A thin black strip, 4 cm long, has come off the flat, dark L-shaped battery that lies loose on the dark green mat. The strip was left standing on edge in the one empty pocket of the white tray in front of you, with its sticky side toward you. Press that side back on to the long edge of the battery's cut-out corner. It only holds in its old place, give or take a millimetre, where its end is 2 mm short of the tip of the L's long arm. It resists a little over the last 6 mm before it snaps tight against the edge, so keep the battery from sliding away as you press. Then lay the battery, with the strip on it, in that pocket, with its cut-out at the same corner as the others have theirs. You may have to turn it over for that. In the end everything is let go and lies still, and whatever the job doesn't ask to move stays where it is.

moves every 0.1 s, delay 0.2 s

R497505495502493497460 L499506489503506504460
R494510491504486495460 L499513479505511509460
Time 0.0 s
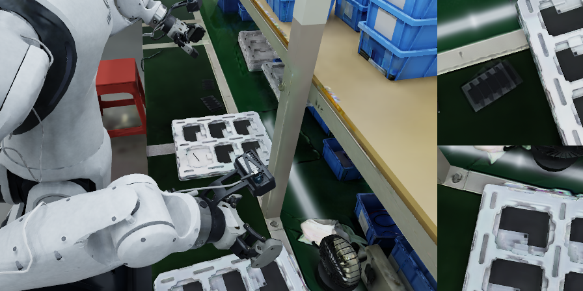C542 R519628333573557537544502410121e396604299 L488621502582558495492502400120e370610471

R492517481503488496472 L499517471506512509460
R492517480503490496491 L500517468505511507470
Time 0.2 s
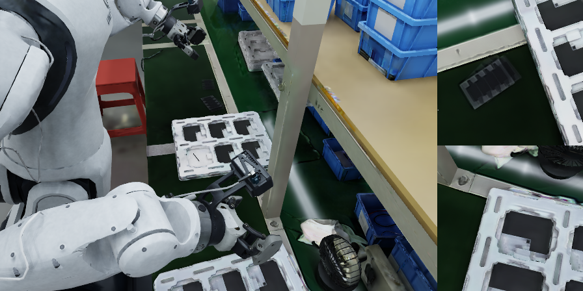C542 R519628333572553544551502414099e396604299 L488623499579561492488503401100e370610472

R492517481503490497500 L499518466504511507482
R493517482502490497500 L499518467504510507492
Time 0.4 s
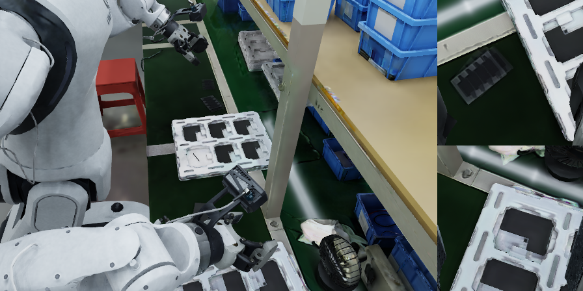C542 R517631330569549552559503419082e395602298 L488627494574566489480507402073e370610475

R493516483502490497500 L499518467504510507500
R494514484503490497500e509487481 L499517467503510507500e504497515
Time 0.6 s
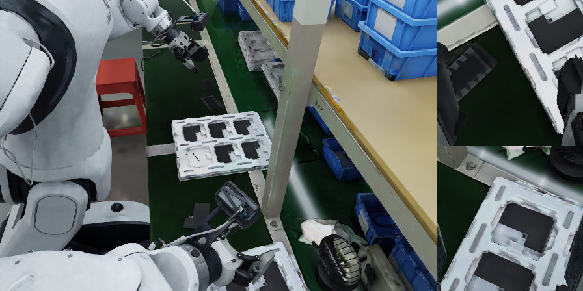C542 R515634327566546559565503424081e395601297 L487631487569571486472508404062e370609476

R496510486503490496500e512485478 L500517467504510506500e506497518
R493512490502489497500 L499520468505510507500
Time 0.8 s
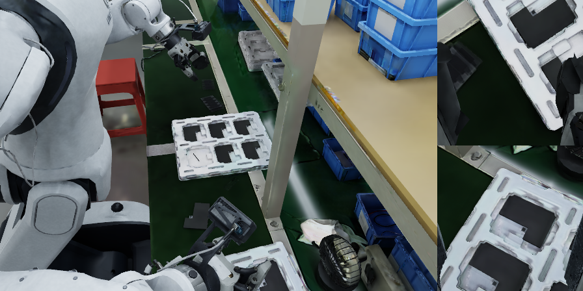C542 R514637324563543565571502430081e396600295 L487635481564575484466509407061e371609477

R495510493503489497500 L498520467504510507500
R496508495501493499500e515472472 L499519468504510507500
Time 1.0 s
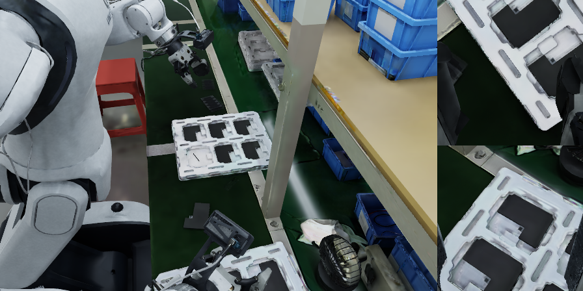C542 R513638322560540569575501434081e398598291 L487637476561577483461511409061e372609480

R497507497 L499520468504510507500e518502515
R497504500 L499519468503510507500e520501517
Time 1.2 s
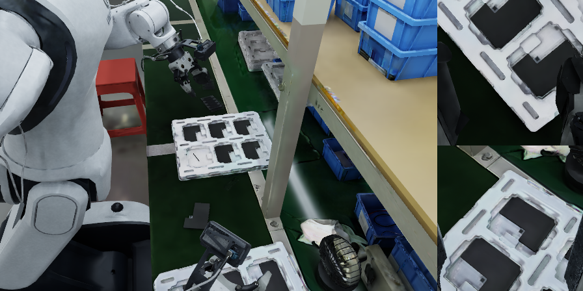C542 R513639321556536575580500440081e402594286 L487642470556581481454511412061e374610481

Re504484489 L498520469504510508500
Re506479486 L499520469504510507500
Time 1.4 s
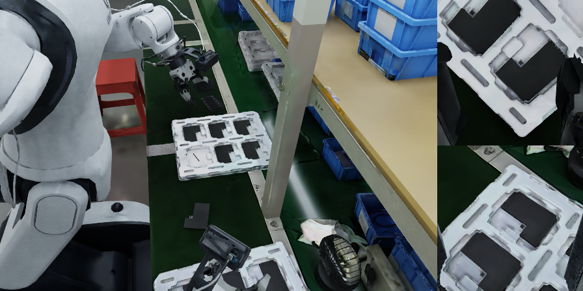C542 R512641320554537576581500442081e404589282 L486647462549585479446511416061e379610484

R497503501 L500520469504510506500
R499501501 L499521469504510507500e527504507
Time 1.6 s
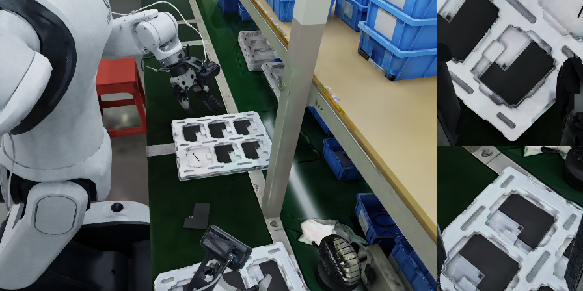C542 R513640320555536575581500441081e404588281 L486650457544588479441510420061e382611485

Re507480488 L499521468504510507500e530503508
Re510474484 L499520472505510507500
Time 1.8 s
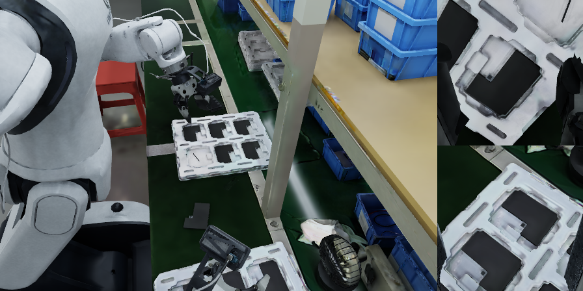C542 R512641320554538575581500442081e405585279 L485655450537591479434509425061e388613485

R498502501 L499520474504509507500
L500517477503508506500
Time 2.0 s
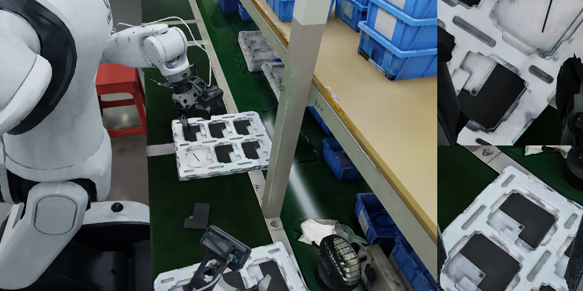C542 R513640320555536575581500441081e405583278 L485659445532592479430508429061e392613486

Re510480490 L500514482503506505500e524499506
Re512477488 L500511485503505503500e523496511
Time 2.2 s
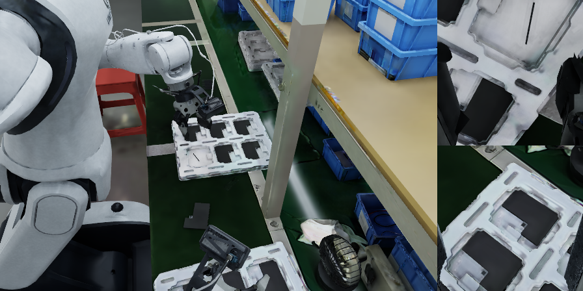C542 R512641320554538576581500442081e407580276 L484664439525595480424506435061e398615484

R498502501 L501510491503505502500
L500509492502505503500
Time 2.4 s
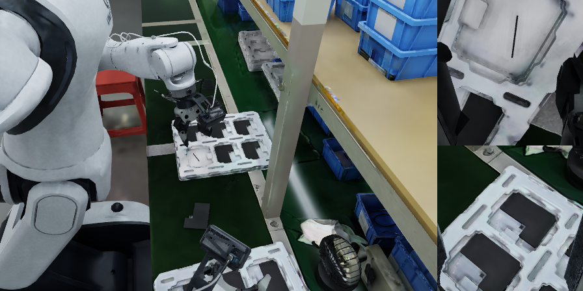C542 R512641320554537575581500442081e408578275 L484666435521596481422505438061e402615484

L500507494502505504500
Re510483492 L500506495502505504500e521494511
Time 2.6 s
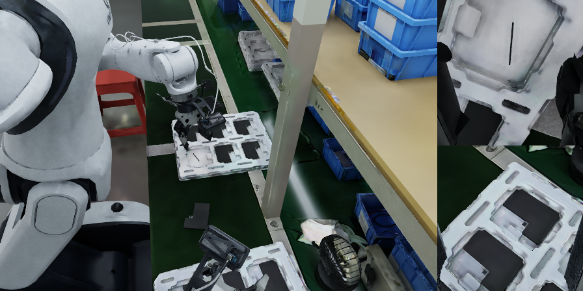C542 R512641320554538576581501442081e409576274 L484668433519597482420505440061e405614485

Re511482492 L500505496502504503500e522491516
R498502501 L502505501503504502500
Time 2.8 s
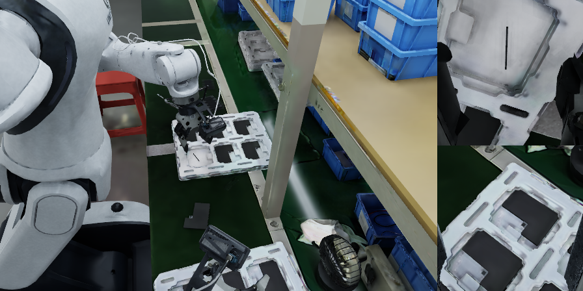C542 R512641320554537575581500441081e409575273 L484670431515597483418503443061e408614485

L501505498502504502500
L500506497502504502500
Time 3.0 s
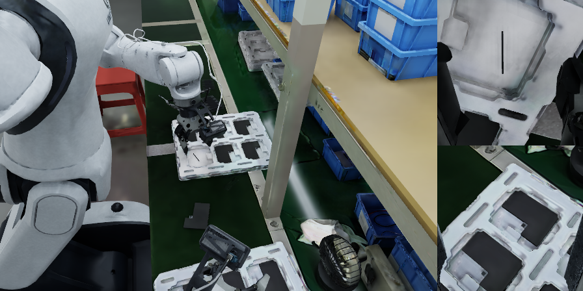C542 R512641320554537576581500442081e411572272 L484671431513598484416502446061e412613488

L499504497501502502500e517491512
Re507490496 L499502499e514490514
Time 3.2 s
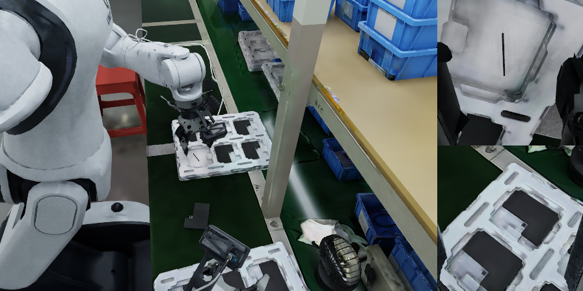C542 R512641320554537575581500442081e411572272 L484672431511598485415502448061e414612488

Re506491496 L503500504
hold
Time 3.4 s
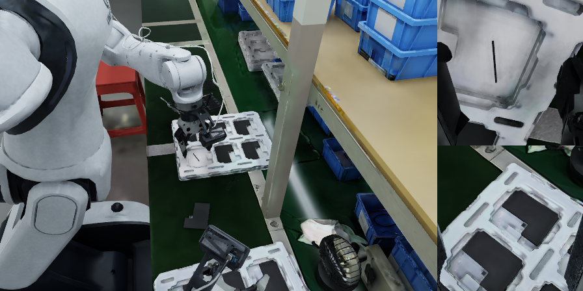C542 R512641320554537575581500442081e411572272 L483672429509598484414499448061e416611489

hold
hold
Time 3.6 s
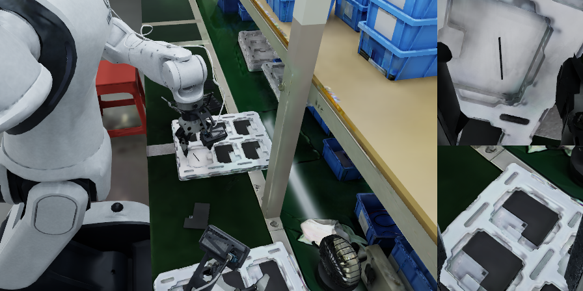C542 R512641320554537576581500442081e412570271 L484672430510598485414501449061e418610491

hold
L499500500504506502500
L499500501509512505500
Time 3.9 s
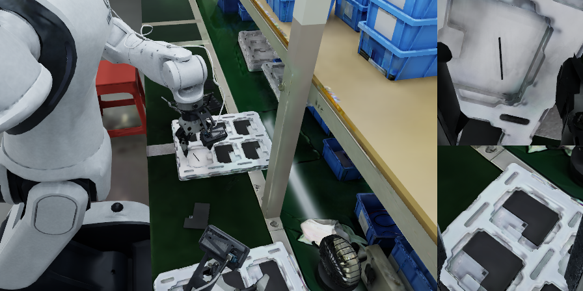C542 R512641320554537576581500442081e413570271 L484672430509598485414501449061e418610491

L501499500511515505500e555469516
L506499508513516502500
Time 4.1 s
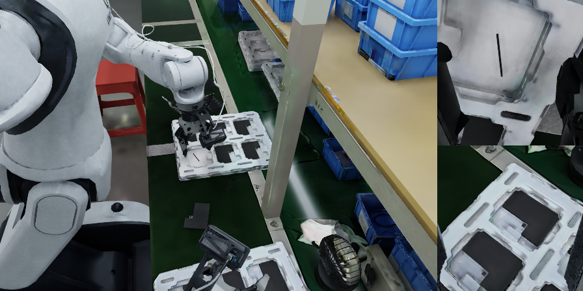C542 R512641320554537576581500442081e413570271 L483673430505599488411499454061e422609491

L506499506508517500500
L503500503503519500500e522479508
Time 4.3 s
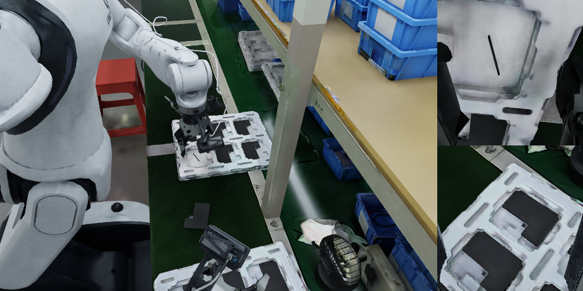C542 R512641320554537576581500442081e413570271 L483673430501600495407499463061e432603493

L501500501500519500500e519479509
L503500506501520499500
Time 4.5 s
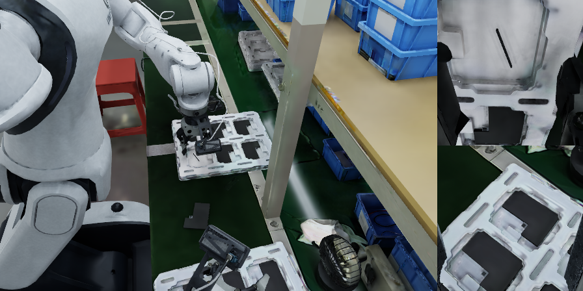C542 R512641320554537576581500442081e413570271 L483673430500600499403500476061e438599495

L501500504501519499500
L500500502501519500500
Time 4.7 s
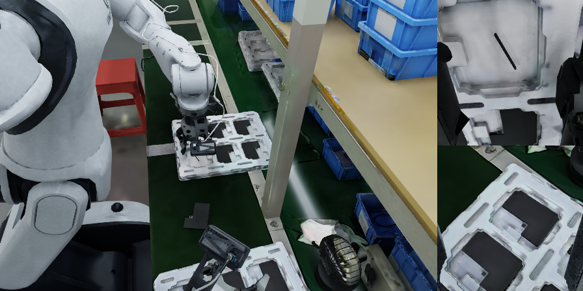C542 R512641320554537576581500442081e413570271 L483673430500600499401500490061e442595496

L500500501500519500500e516481505
L501500502500519499500e518477506
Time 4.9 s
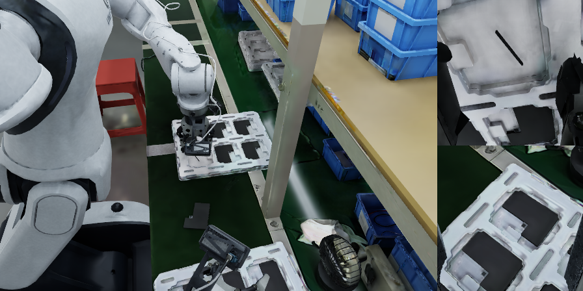C542 R512641320554537576581500442081e413570271 L483673431500600500400500504061e443593497

L503499506502520499500
L501499503501520500500
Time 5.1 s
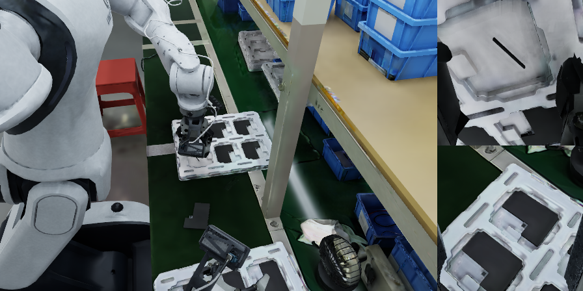C542 R512641320554537576581500442081e413570271 L483673430500600499402500517061e446590498

L500500501500519500500
L500501501500519500500e513482501
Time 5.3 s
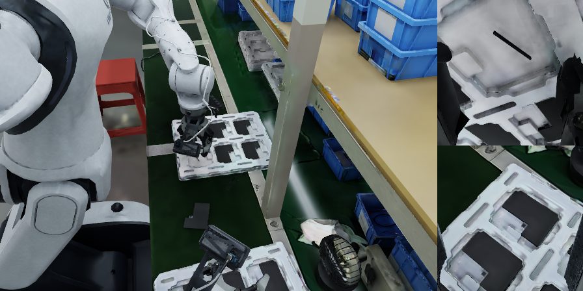C542 R512641320554537576581500442081e413570271 L483673431500600500405500532061e448587499

L500501501500519500500e515479501
L503499504501519499500
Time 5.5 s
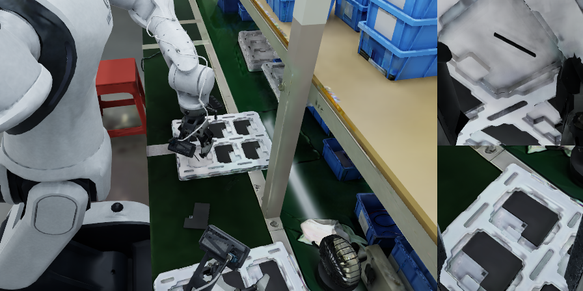C542 R512641320554537576581500442081e413570271 L483673431500600499409500542061e449586499

L501500503501519499500
L500500502500519500500
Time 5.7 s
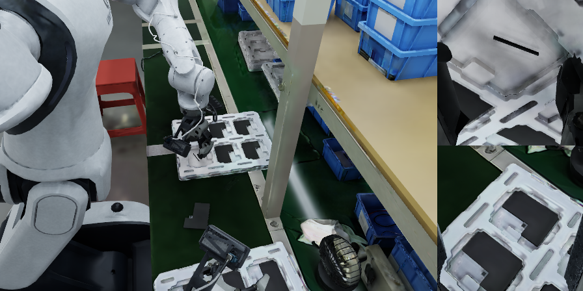C542 R512641320554537576581500442081e413570271 L483673431500600499418501557061e452581499

L499500501500519500500e522467494
L502499503501520499500
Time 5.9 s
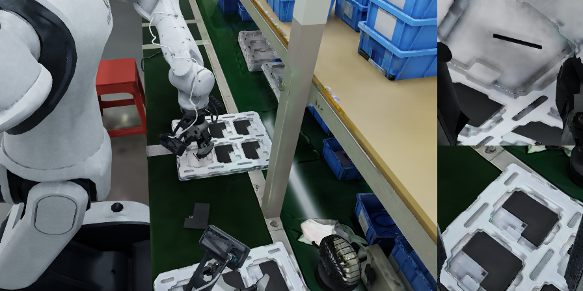C542 R512641320554537576581500442081e413570271 L483673431501600499424501565061e453580499

L501499503502520499500
L499500502501519500500e515475490
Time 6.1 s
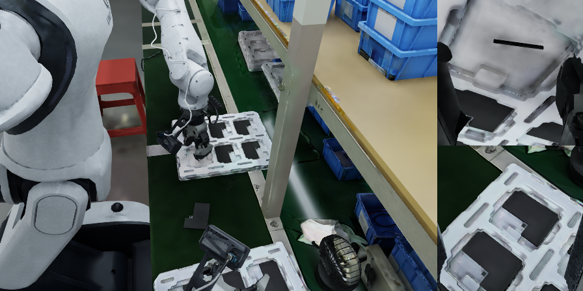C542 R512641320554537576581500442081e413570271 L483674431500600498436501577061e458573498

L500499502501520500500e516473488
L501499504501520499500
